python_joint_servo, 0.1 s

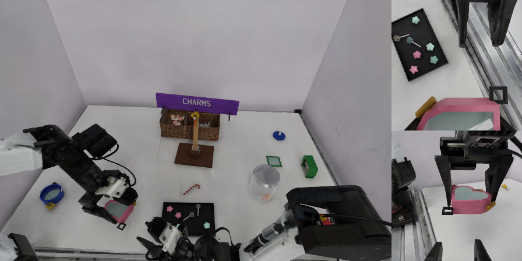R joints 91 117 47 66 26 -2, 69 103 141, 44 90 -7, 90 -43 6, 30. L joints -40 73 54 -58 31 71, 133 177 149, -18 -51 -84, -91 41 -5, 67. Camera -163 -11 691, 75 0 -67, 2 -100 2
right.servo_j([1.583, 2.050, 0.812, 1.159, 0.462, -0.027])
right.gripper.move(0.030)
left.servo_j([-0.701, 1.281, 0.950, -1.016, 0.536, 1.246])
left.gripper.move(0.067)

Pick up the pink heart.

right.servo_j([1.588, 2.053, 0.822, 1.155, 0.457, -0.027])
right.gripper.move(0.029)
left.servo_j([-0.701, 1.281, 0.950, -1.014, 0.536, 1.246])
left.gripper.move(0.063)
